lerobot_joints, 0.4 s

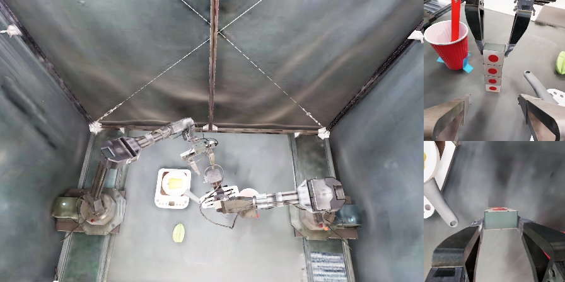R joints 4 13 7 -30 64 87, 69 -32 132, 45 14 -88, 33 -94 2, 35. L joints 42 33 -13 125 -91 -67, 160 14 144, -76 -38 -53, -46 89 2, 58. Camera -220 5 1234, 43 -1 -90, 2 -100 2
{"right_j1.pos": 4.0, "right_j2.pos": 13.1, "right_j3.pos": 7.3, "right_j4.pos": -30.3, "right_j5.pos": 64.3, "right_j6.pos": 86.5, "right_grip.pos": 51, "left_j1.pos": 41.5, "left_j2.pos": 33.2, "left_j3.pos": -13.0, "left_j4.pos": 125.4, "left_j5.pos": -90.9, "left_j6.pos": -66.8, "left_grip.pos": 84}

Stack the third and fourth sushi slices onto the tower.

{"right_j1.pos": 3.8, "right_j2.pos": 13.2, "right_j3.pos": 7.4, "right_j4.pos": -30.3, "right_j5.pos": 64.2, "right_j6.pos": 86.4, "right_grip.pos": 85, "left_j1.pos": 41.5, "left_j2.pos": 33.2, "left_j3.pos": -13.0, "left_j4.pos": 125.4, "left_j5.pos": -90.9, "left_j6.pos": -66.8, "left_grip.pos": 85}
